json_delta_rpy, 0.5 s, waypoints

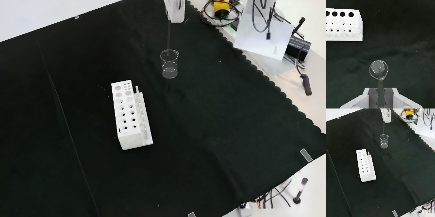R 434 39 279, 4 -8 -100, -26 -96 6, 7. Camera 762 692 756, -23 -55 -80, -89 45 -5

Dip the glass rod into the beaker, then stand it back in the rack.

{"arm": {"position": {"x": 51.8, "y": 29.6, "z": 36.4}, "rotation": {"roll": 0.3, "pitch": 0.6, "yaw": 0.1}, "grip": 0.05}}
